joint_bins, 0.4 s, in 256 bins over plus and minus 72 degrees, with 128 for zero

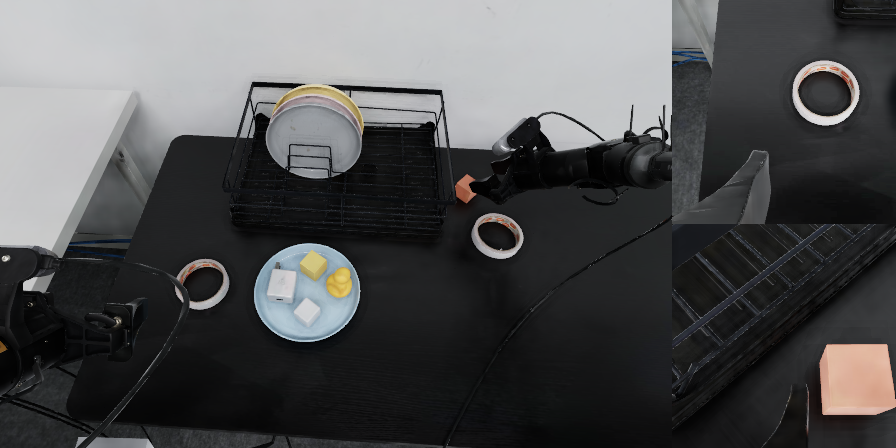R joints -7 137 -88 69 37 -108, 525 -239 80, 48 52 -71, 72 -69 -1, 62. L joints 5 29 -24 -5 49 6, 169 295 259, 64 -2 -77, -3 -100 0, 98. Camera 12 26 671, 56 2 -83, 4 -100 0

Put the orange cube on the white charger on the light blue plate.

131 140 118 132 125 125 161 128 128 128 128 128 128 254
